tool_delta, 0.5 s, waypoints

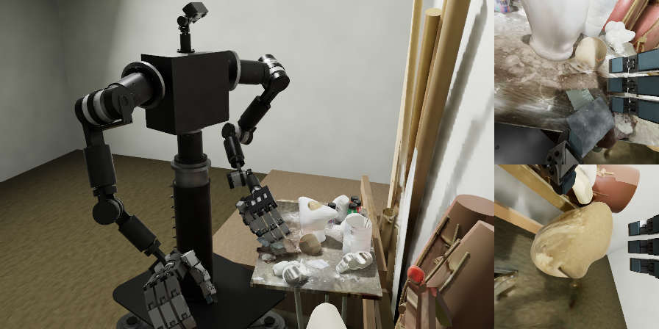R -129 799 1032, 58 77 -28, 51 -8 85, 114, tips -112 -40 144, -161 -173 131, -137 -196 130, -110 -215 123. L 77 855 1547, 39 91 12, 68 -20 -70, 69, tips -109 54 138, -127 135 137, -101 153 137, -76 172 130. Base. Head 28 52. Camera 895, 0 34 94, 100 0 0

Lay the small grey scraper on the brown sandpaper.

R500500500i500500500r500500500 L466525492502505504499t500500500i501499500m499501500r500501500 B500500498 E499500
